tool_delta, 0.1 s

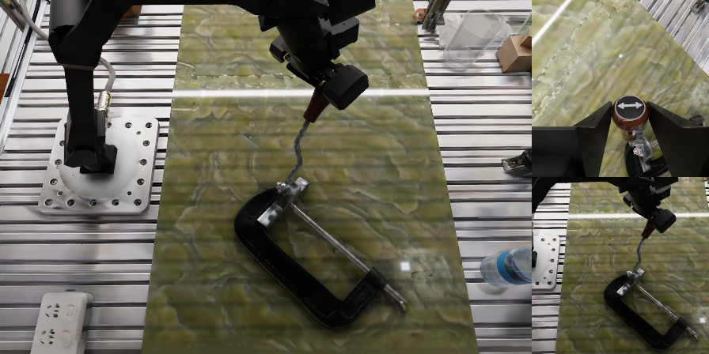R 105 537 384, 38 92 -1, 56 -24 -79, 39. Camera 709, -1 93 37, 100 1 0

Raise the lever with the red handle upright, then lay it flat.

R507496514499498498497
